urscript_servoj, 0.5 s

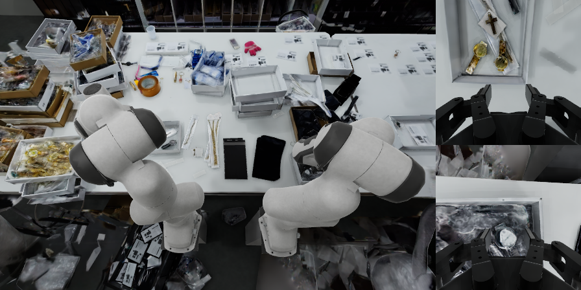R joints -8 -5 -27 -168 -20 154 115, 241 -395 50, -18 -2 -98, -8 100 0, 49. L joints 18 0 21 -140 1 139 75, 373 533 159, -1 0 -100, -99 -14 1, 50. Camera -164 43 1113, 45 2 -89, 3 -100 -1
servoj([-0.1407, -0.0947, -0.4633, -2.9349, -0.3547, 2.6850, 2.0141]) # right
rq_move(109) # right
servoj([0.3121, 0.0048, 0.3673, -2.4356, 0.0153, 2.4322, 1.3118]) # left
rq_move(105) # left

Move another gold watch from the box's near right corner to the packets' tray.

servoj([-0.1391, -0.0609, -0.4665, -2.9231, -0.3459, 2.6980, 1.9976]) # right
servoj([0.3513, -0.1539, 0.4096, -2.4199, 0.0802, 2.2753, 1.3488]) # left
